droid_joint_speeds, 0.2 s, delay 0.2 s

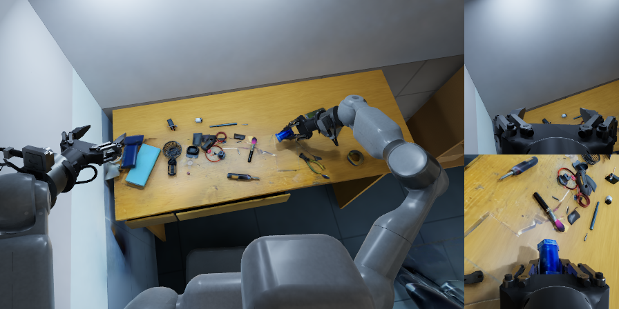R joints 43 54 -119 60 42 44 -35, 622 -187 59, 12 61 -79, 74 47 48, 32. L joints 33 75 -8 -115 -135 27 33, 412 328 534, 79 -22 -58, -27 -96 -1, 89. Camera 40 56 1222, 40 -3 -92, -5 -100 1

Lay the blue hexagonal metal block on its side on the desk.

[-0.56, -0.03, 0.79, -0.66, 0.76, -0.60, -1.00, 0.79, 0.00, 0.00, 0.00, 0.00, 0.00, 0.00, 0.00, 0.00]
